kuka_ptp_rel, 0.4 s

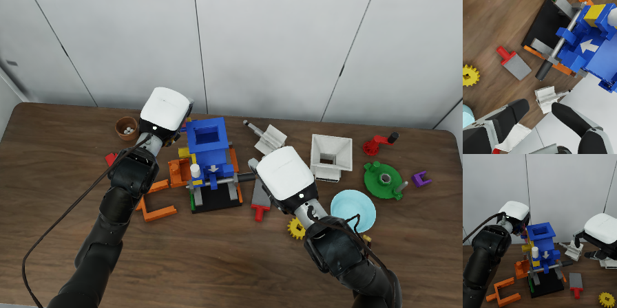R joints -41 -30 15 -46 -55 15 70, 412 -94 257, 38 14 -91, 62 69 37, 24, tips -2 134 180, -6 175 176, -16 123 108, -30 128 112, -51 130 118. L joints -47 12 -12 -13 81 5 -60, 562 100 231, 30 -7 -95, 80 -53 29, 21, tips 45 141 167, 43 180 163, 39 129 100, 54 131 101, 76 130 103. Camera 102 -56 1005, 44 4 -90, 8 -100 0

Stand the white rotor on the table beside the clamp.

R: GRIP(29.6)
L: PTP_REL {A1 0.09, A2 -0.01, A3 0.00, A4 0.06, A5 0.01, A6 -0.12, A7 0.26}
L: GRIP(45.0)
L: SET_thumb({thumb_x 2.5, thumb_y -6.6, thumb_z 1.5})
L: SET_index({index_x 2.0, index_y 8.8, index_z 1.5})
